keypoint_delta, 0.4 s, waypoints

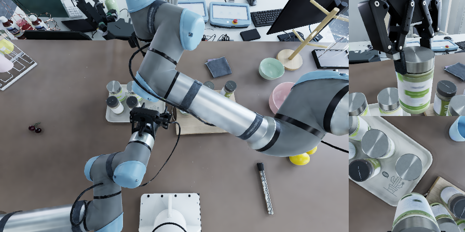R -46 561 347, 8 99 -12, 82 0 57, 65. L -68 604 263, 15 47 87, 98 1 -18, 88. Camera 814, 1 94 34, 100 -1 0

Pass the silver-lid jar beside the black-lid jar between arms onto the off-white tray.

R496495498534500524466500478 L517502577500499499500499499
